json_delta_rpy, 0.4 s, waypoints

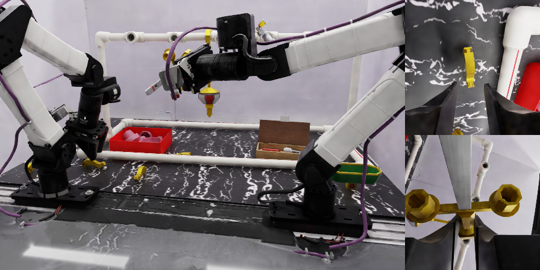R 157 13 316, 50 86 -10, -20 23 95, 20. L 187 302 52, 16 37 -92, 98 7 20, 38. Camera -589 -155 383, 94 15 -31, 16 -99 0

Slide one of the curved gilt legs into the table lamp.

{"right": {"position": {"x": 0.0, "y": 0.1, "z": -1.0}, "rotation": {"roll": -0.3, "pitch": 0.0, "yaw": 0.0}, "grip": 0.06}, "left": {"position": {"x": 2.1, "y": 15.0, "z": -30.5}, "rotation": {"roll": 3.1, "pitch": 11.8, "yaw": 3.7}, "grip": 0.41}}
